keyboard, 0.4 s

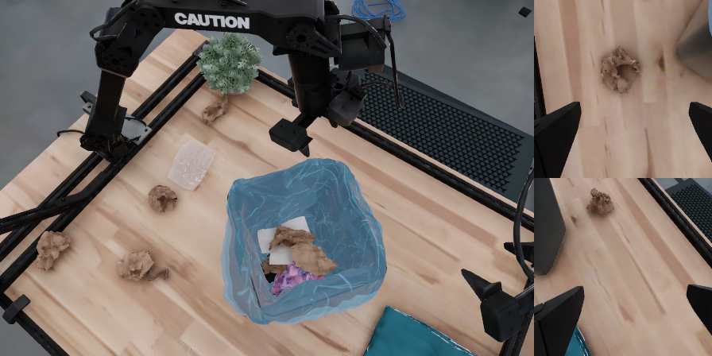R 323 516 94, -32 74 60, 88 0 47, 79. L 87 540 326, 20 96 -21, -66 -2 -75, 79. Camera 710, -1 91 41, 100 1 0

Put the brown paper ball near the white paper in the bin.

L> d6 f30 i1 e1
